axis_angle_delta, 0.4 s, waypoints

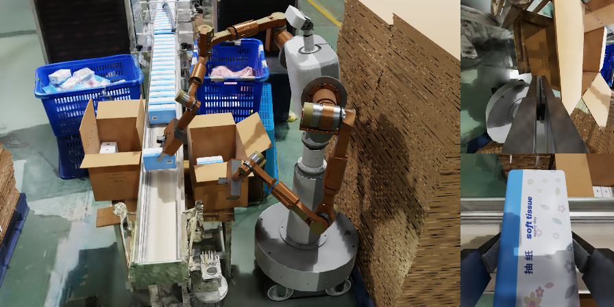R 599 65 438, 58 -5 -81, 1 -100 6, 55. L 317 145 312, 17 -65 -74, -11 -76 64, 0. Camera 458 1622 1490, -9 -82 -56, -99 10 0

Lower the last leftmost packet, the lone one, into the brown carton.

right position: 0.4 0.5 6.4; rotation: 0.52 -0.80 0.32 0.5; gripper: 1.4
left position: -0.4 0.2 -0.4; rotation: 0.88 0.07 -0.47 0.4
